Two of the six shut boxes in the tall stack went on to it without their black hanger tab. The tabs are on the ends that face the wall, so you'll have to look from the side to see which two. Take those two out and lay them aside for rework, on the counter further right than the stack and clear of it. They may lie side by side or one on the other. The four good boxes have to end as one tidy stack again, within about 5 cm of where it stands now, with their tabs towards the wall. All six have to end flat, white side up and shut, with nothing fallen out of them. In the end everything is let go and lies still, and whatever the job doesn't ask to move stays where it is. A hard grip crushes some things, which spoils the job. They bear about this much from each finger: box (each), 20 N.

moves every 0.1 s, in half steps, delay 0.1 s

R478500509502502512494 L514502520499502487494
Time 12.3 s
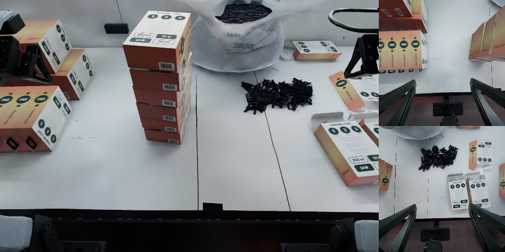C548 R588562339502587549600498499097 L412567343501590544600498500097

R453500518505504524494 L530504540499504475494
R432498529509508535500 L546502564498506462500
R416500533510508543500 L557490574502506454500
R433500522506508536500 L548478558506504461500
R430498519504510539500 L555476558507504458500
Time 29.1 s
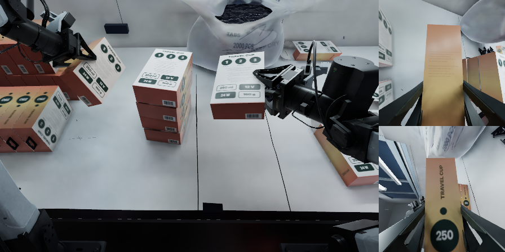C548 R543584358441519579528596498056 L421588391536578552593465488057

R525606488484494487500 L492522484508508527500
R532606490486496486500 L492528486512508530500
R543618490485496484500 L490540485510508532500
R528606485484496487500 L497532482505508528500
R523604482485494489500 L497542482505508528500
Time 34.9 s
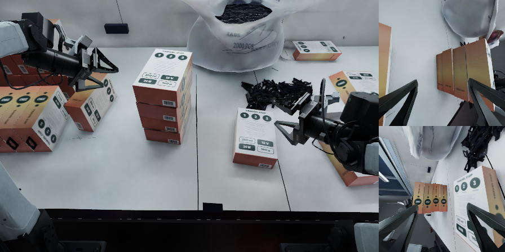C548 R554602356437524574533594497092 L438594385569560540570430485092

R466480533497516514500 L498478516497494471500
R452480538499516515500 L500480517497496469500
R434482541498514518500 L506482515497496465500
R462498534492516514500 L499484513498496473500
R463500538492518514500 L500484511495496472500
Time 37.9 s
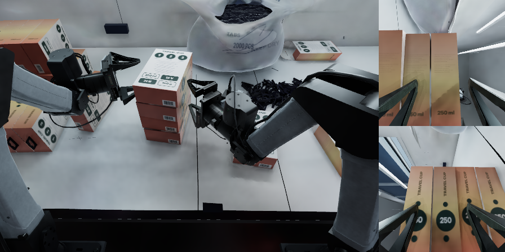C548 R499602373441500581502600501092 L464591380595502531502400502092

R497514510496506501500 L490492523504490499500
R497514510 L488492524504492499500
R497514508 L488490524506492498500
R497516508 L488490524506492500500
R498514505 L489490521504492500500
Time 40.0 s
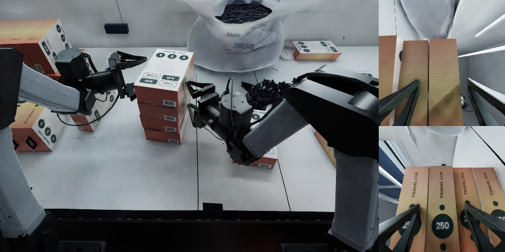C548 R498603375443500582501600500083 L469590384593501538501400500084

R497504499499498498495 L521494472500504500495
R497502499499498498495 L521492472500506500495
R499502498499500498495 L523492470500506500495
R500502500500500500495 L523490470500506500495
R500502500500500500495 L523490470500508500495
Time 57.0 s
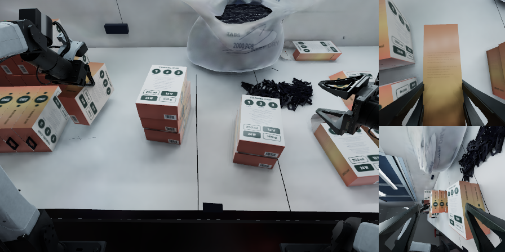C548 R580587352444524579531595493086 L414602390512584553598499481056

L497470503507500502500
L498478501505500502500
L498486501
L500492500
hold
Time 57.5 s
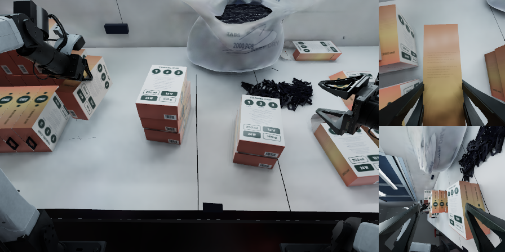C548 R580587352444524579531595493086 L414599391511582556598500481056

hold
hold
L506466498500500496500
L514434497499500492500
L538406498498500479500
L561400498500502466500
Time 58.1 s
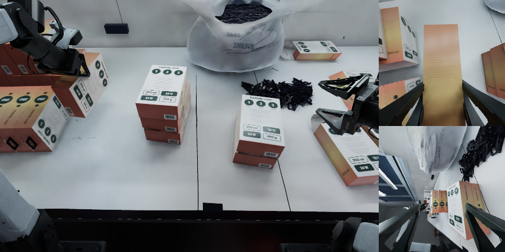C548 R580587352444524579531595493086 L415586389513583555598496482056

L584416495494502453500
L602436492492504445500
L612452495488506440500
L612466495482506438500
L610478496480506437500
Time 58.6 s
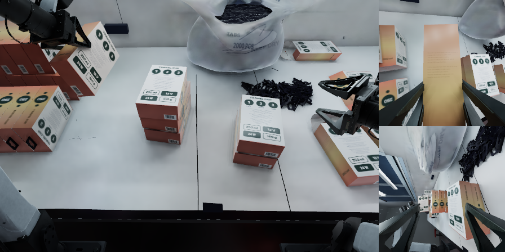C548 R580587352444524579531595493086 L428568386533576555594472482056

L608486497478506438500
L584504500479506450500
L585508497479508450500
L590510495477508447500
L604516492478508442500
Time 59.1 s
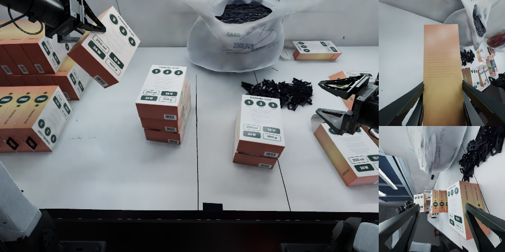C548 R580587352444524579531595493086 L442560385553565554583447482056

L612526480472510438500
L612530467469510437500
L610524462471510436500
L606530457469510437500
L605542455465512437500
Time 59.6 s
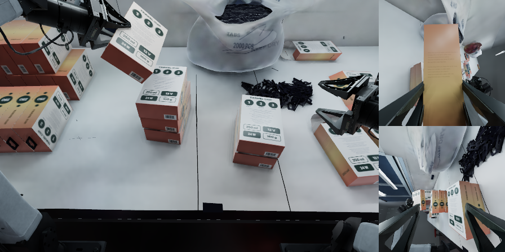C548 R580587352444524579531595493086 L462561385576541551557420480056

L593562457461512444500
L577578459458512454500
L551572465462510468500
L531570471469508480500
L520562475478508487500
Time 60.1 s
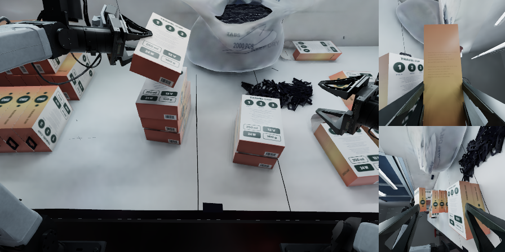C548 R580587352444524579531595493086 L472568383584529546538408488056

L518562476482508492500
L518560476484510493500
L519556478487510494500
L517554478488510496500
L517556478486510497500
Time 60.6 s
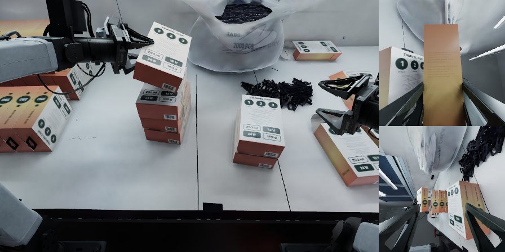C548 R580587352444524579531595493086 L472573383585527546536407489056

L518556480486510497500
L518556480488510496500
L518558480486510497500
L518556480484510498500
L516550481486510497500
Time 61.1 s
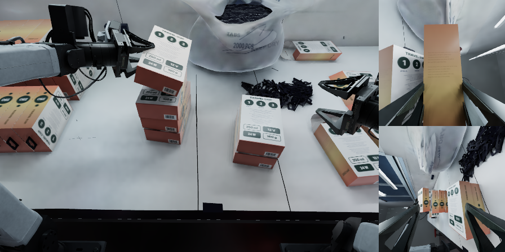C548 R580587352444524579531595493086 L472575382585527546535407489056

L517548483486510497500
L517548483486510497500
L517548483484510498500
L517550483484510498500
L514544486487508499500
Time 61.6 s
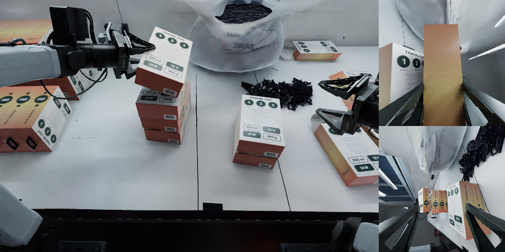C548 R580587352444524579531595493086 L474578380586527543534407490056

L508534493489506500500
L504522499494502500500
L502508499
hold
hold
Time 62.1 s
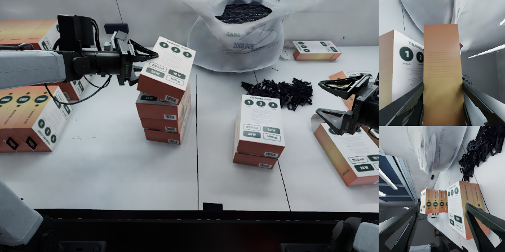C548 R580587352444524579531595493086 L475581380587528541534406493056

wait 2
L498502501500500500531
L498502501500500500531
L498502501500498500516
L497502503
L497504503
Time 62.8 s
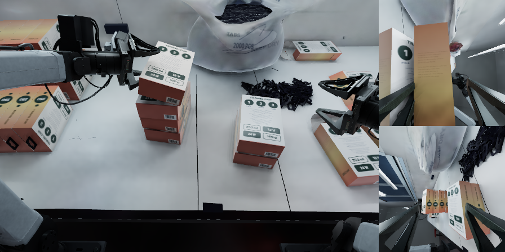C548 R580587352444524579531595493086 L475581380587528540533406493086

L497502503
L474508506
L452512510
L436512512
L424510515
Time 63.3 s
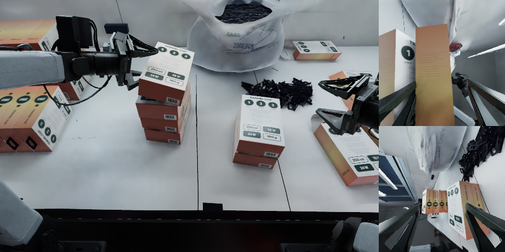C548 R580587352444524579531595493086 L471582380587528541533406495086

L436488512
L451464511507504502500
L456418515511506502500
L453386518515504501500
L449372522518502502500
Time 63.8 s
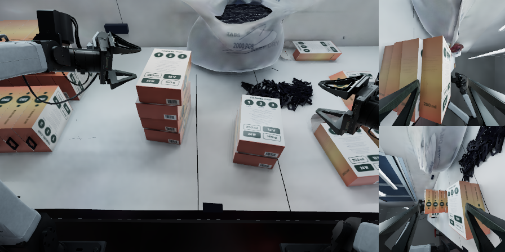C548 R580587352444524579531595493086 L460573381587530539533406500086

L445376519517502500500
L461418515515502501500
L475458514513502501500
L488486509507502502500
L488492509
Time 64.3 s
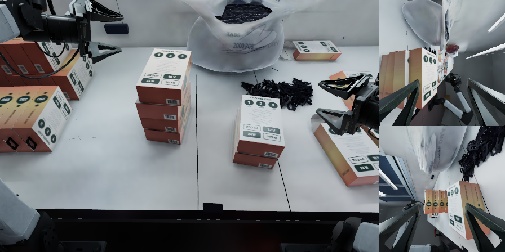C548 R580587352444524579531595493086 L455562382587528540533406496086

L488488507507500502500
L488486507507500502500
L490488506
L493494505
L496498501
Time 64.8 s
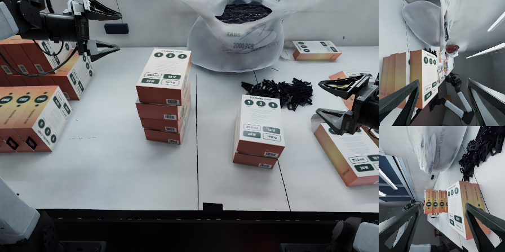C548 R580587352444524579531595493086 L454560383587528540533406493086

hold
hold
hold
hold
hold
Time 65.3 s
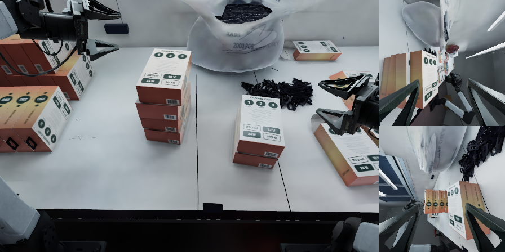C548 R580587352444524579531595493086 L454560383587528540533406493086

hold
hold
hold
hold
hold
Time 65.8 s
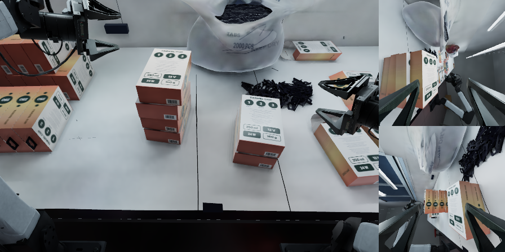C548 R580587352444524579531595493086 L454560383587528540533406493086

hold
hold
hold
hold
hold
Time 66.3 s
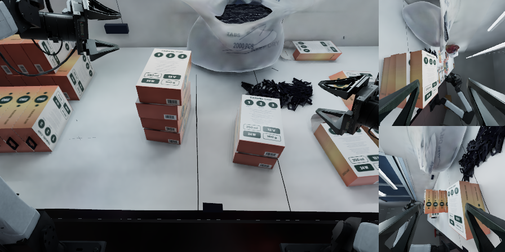C548 R580587352444524579531595493086 L454560383587528540533406493086

done
